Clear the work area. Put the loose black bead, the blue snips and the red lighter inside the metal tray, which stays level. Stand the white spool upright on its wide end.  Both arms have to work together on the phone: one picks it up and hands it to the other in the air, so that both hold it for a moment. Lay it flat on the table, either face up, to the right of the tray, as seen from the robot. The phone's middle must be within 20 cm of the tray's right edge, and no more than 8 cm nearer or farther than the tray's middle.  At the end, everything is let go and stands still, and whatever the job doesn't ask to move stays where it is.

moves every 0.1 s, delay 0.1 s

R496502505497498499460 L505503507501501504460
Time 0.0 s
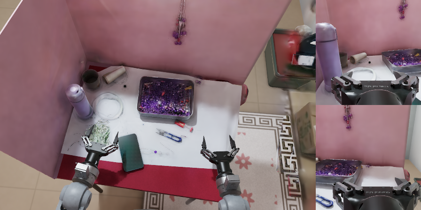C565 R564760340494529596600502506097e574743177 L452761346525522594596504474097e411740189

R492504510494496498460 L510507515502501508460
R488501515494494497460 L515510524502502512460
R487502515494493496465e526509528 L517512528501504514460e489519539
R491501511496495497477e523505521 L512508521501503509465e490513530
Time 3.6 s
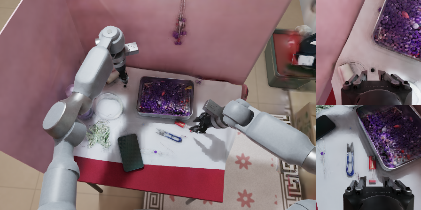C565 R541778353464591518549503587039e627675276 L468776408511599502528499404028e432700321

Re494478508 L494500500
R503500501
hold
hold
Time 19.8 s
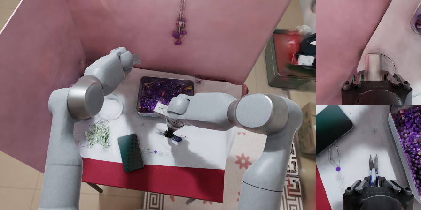C565 R517788345494600500542502591021e570642308 L455783424482591539531542415041e450662324

L500501500496509513500
L500500501497508513500
L500500500497508513500e510513500
L500501499497508512500
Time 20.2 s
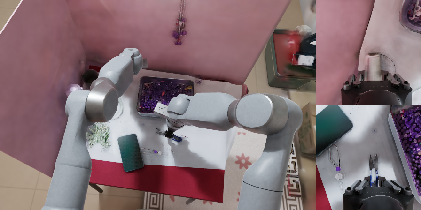C565 R517788345494600500542502591021e570642308 L455783424467587537509542410041e458667324

L503502499497508511500
L502502499496508512500
L504503499496507510500
L504503499497506509500
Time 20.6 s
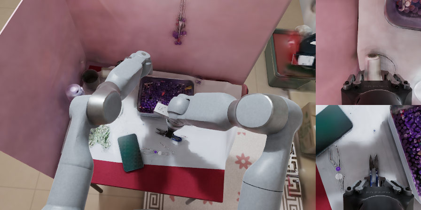C565 R517788345494600500542502591021e570642308 L455783424458582538492538408041e458673324

L503502499498505508500
L503502498498505506500
L503500498499503503500
L503498498
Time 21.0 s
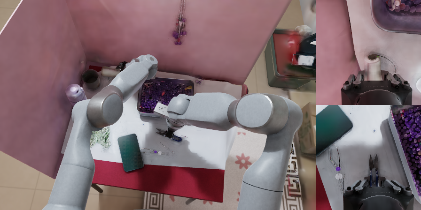C565 R517788345494600500542502591021e570642308 L455783424453579539483535408041e458677324

L502491499500498497500
L502483501502495494500
R500489501 L499481503504492491500
R500479502 L498483504505490490500
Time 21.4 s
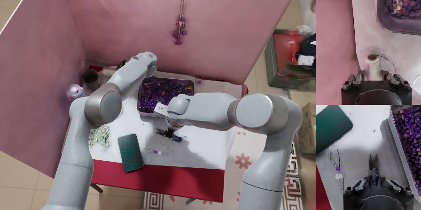C565 R517787344494600500542503591021e570641308 L456778424457582538492538408041e457671324

R500470512500497500490 L499487501505489488500
R501468518499494499490 L499486503506489488500
R502478518501497499490 L498491501503494493500
R502484523501497498490 L497494500503493494500
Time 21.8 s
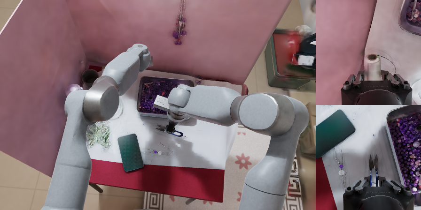C565 R517776349495600499537503593021e569636306 L456774424466586538512544411041e457662324

R503484527498494498490 L501495499504490490500
R503486528499496498490 L499492501504493493500
R504492533499497498490 L499491500505492492500
R504497534497496498490 L501494497506489489500
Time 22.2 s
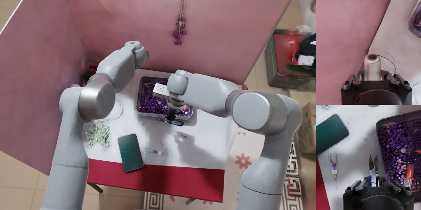C565 R518772357498600494530507595021e565637307 L457772424473588539529546416041e454657323

R505501541498497499490e491526513 L500493496507488488500
R505504539499498499490e497533514 L502493496507487488500
R502506534498500500490 L505496493507487488500
R500505532498500500490 L506496493509488489500
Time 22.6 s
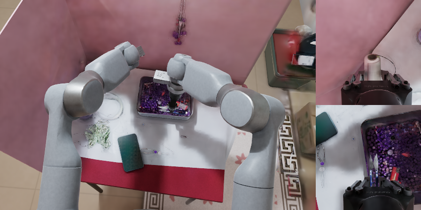C565 R521773372500599489526510596021e561649312 L457768423481587546555548432041e445650322

R500505529 L506498491509488490500
R500506527500500501490 L508500489509487490500
R501505524 L510500489510487490500
R500505523 L508500489510488491500
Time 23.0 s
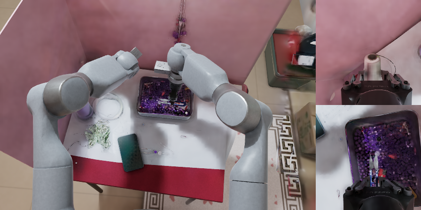C565 R522775382501599489525511596021e561663315 L459767420483581556574548452041e438648321

R500503521 L509501488510488491500
R500503519501501503490 L509500489511488492500
R501501517503501504490 L509501490511488492500
R505500516505501503490 L509502490511488492500
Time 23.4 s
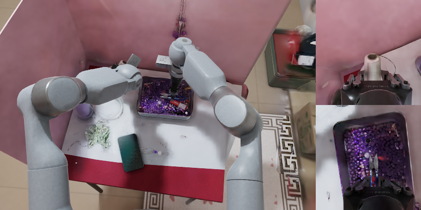C565 R522776388498600490525510596021e563671316 L461766418482574565585545472041e433649321

R507501513506502503490 L507503490511488492500e485516502
R507503509507501504490 L508502491511489491500e484520503
R505506504504501502490 L508503493512489491500
R502509500 L508501495513489491500
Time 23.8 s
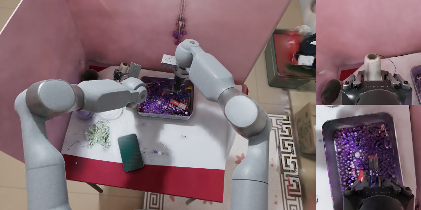C565 R526778392495600499526502596021e567671315 L463766415478564574593537496041e430655322

R498511500 L508502495512489491500
R499511500 L508502496512490492500
R501506501 L508501499514490492500e500527504
R501502501 L508502500514491492500e499530504
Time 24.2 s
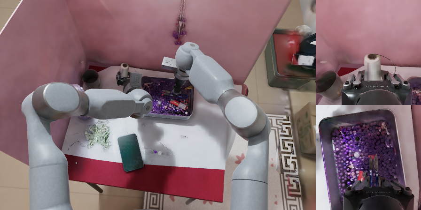C565 R525781392494600499526503596021e568673315 L466766414474551582596523516041e431662323

L505504500513491491500
L503501503513491492500
L505503502510493493500
L504506502507495495500e500526501
